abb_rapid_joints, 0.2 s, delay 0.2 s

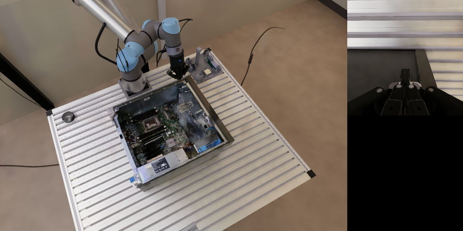R joints 116 -128 151 -127 -97 26, 197 209 129, 28 -1 -96, 4 100 0, 0. Camera 769 -145 997, -41 22 -89, 48 88 0
MoveAbsJ [116.3,-128.0,150.7,-127.3,-97.4,26.4], vmax, fine, tool0;
g_MoveTo 0.0;

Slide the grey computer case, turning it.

MoveAbsJ [116.2,-123.5,148.7,-129.1,-97.1,26.7], vmax, fine, tool0;
